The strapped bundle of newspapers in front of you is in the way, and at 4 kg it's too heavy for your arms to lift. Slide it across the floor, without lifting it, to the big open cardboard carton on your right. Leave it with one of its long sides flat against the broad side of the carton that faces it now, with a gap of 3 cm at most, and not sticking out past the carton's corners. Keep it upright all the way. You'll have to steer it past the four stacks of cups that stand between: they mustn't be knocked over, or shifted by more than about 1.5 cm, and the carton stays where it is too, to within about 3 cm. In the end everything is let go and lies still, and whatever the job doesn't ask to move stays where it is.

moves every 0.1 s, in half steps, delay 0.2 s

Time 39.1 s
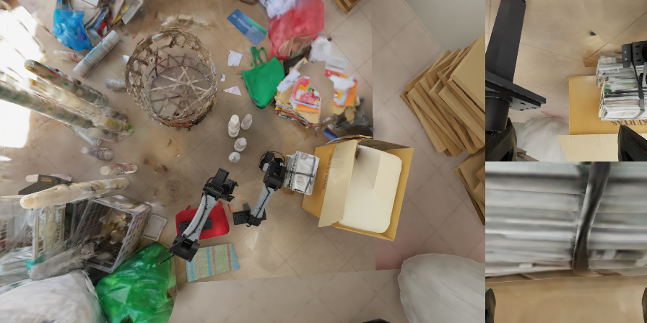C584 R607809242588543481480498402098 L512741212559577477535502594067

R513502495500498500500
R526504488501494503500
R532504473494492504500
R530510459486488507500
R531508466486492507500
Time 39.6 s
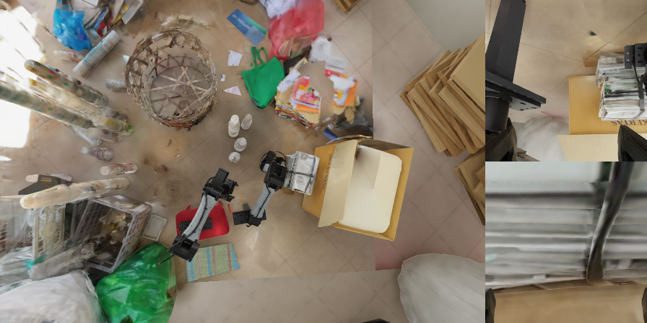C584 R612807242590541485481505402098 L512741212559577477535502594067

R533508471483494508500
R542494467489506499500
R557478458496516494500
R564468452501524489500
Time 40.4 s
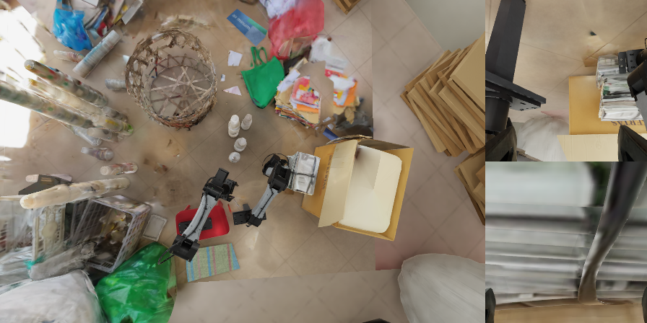C584 R616808240590542486484501401098 L512741212559577477535502594067

R596460454500530485500
R585462455500528485500
R576464456498524486500
R571464456498524486500
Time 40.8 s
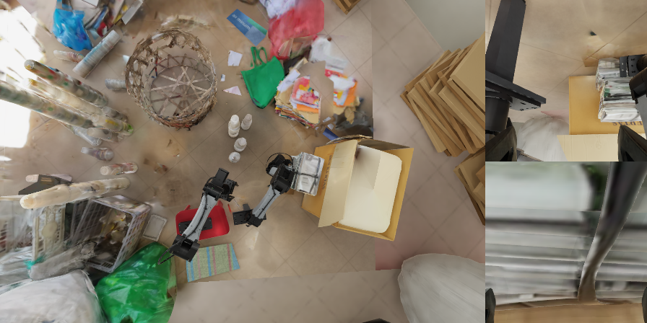C584 R624807239589542482480502402098 L512741212559577477535502594067

R573464457499524488500
R578464455499524488500
R584462453501524487500
R588462453501522487500
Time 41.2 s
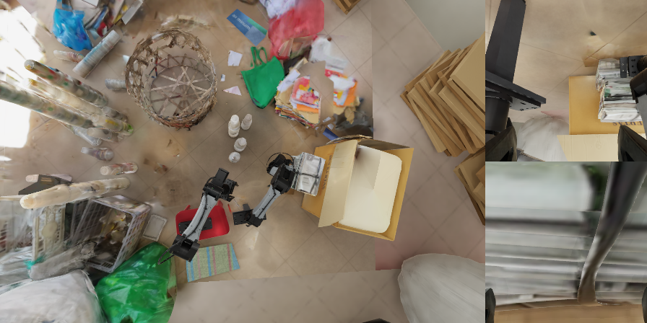C584 R624807239589541481479501402098 L512741212559577477535502594067

R589462451501522489500
R587462450501522489500
R587462450502524490500
R585462449503524488500
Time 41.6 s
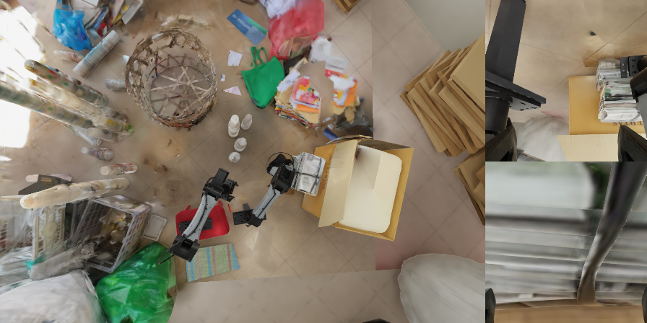C584 R625807240590541482480500402098 L512741212559577477535502594067

R585462449503524488500
R583462448503524488500
R583462448503524488500
R583462448503524488500
R584462447502524490500
R559474459501518494500
R535484472501512498500
R509490480499506502500
R485496491499500506500
R460484497500500509500
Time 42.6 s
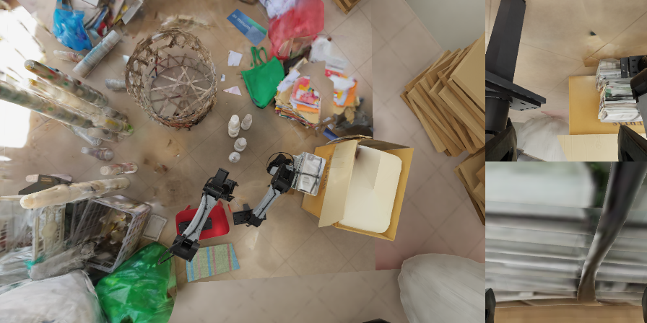C584 R625808240590541482480500402098 L512740212559577477535502594067

R444470507502498510500
R448450527511496505500
R442418539520498500500
R431402530519502502500
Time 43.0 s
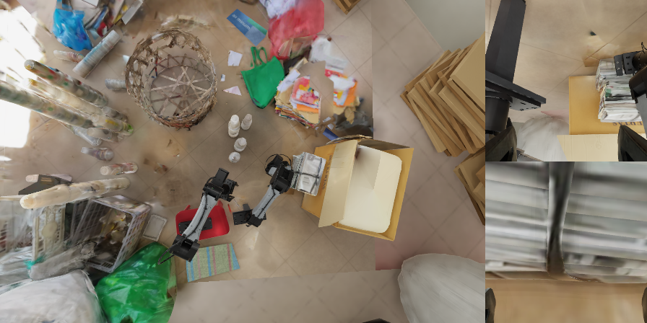C584 R617809237587546480482490402098 L512740212559577477535502594067

R451420524520504500500
R480444524524506496500
R497470507518506495500
R498480499510504498500
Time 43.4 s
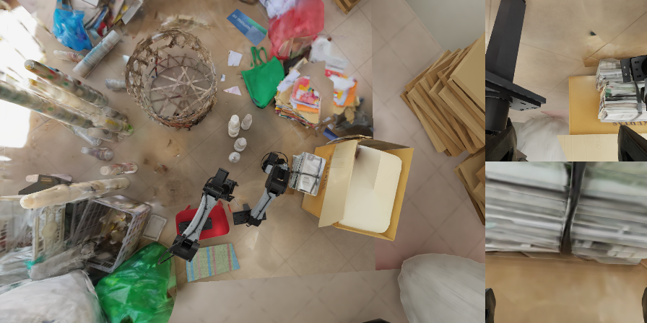C584 R608799241586548483484494402098 L512740212559577477535502594067

R498480499507504499500
R499480502507504499500
R501480503507502499500
R503486503
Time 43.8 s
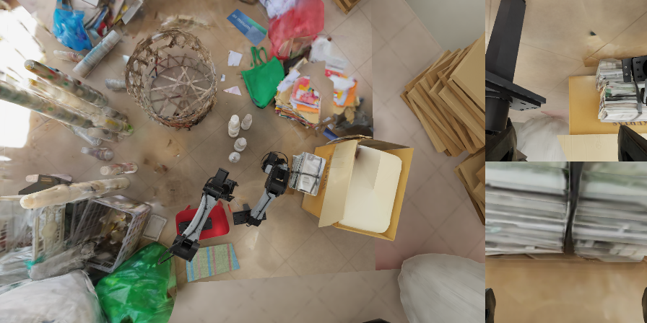C584 R608798240586548482481496402098 L512740212559577477535502594067

R501494503
hold
hold
hold
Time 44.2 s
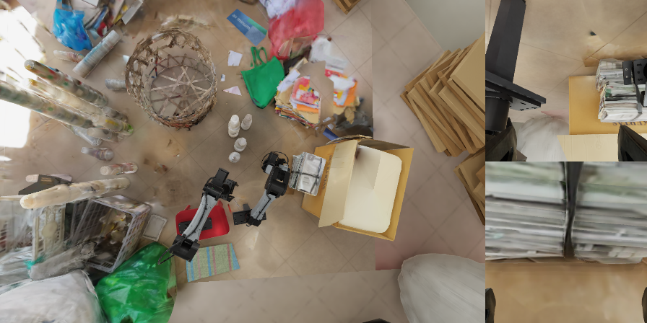C584 R608796240586548482481498402098 L512740212559577477535502594067

hold
hold
hold
hold
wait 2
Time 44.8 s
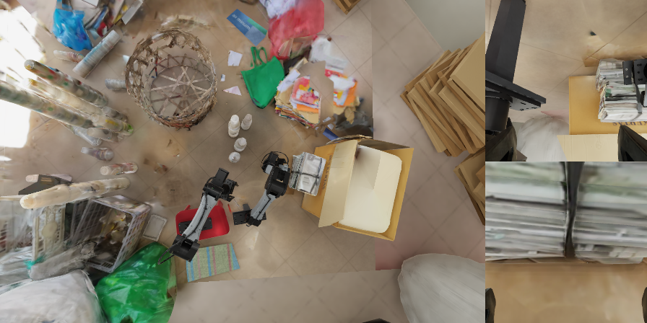C584 R608796241586548483481498402098 L512740212559577477535502594067

hold
hold
hold
hold
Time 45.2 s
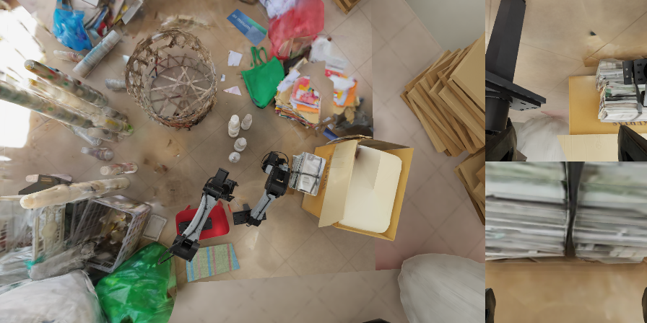C584 R608796241586548483481498402098 L512740212559577477535502594067

done
